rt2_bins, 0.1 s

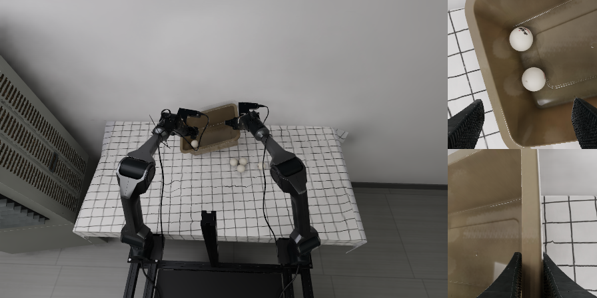R 525 -60 159, 55 18 -82, 10 -98 -15, 13. L 469 173 149, 40 -11 -91, -19 -98 3, 74. Camera -199 -10 1053, 55 1 -84, 3 -100 1

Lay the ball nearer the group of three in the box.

0 128 124 120 136 129 128 255 125 131 133 129 125 128 0
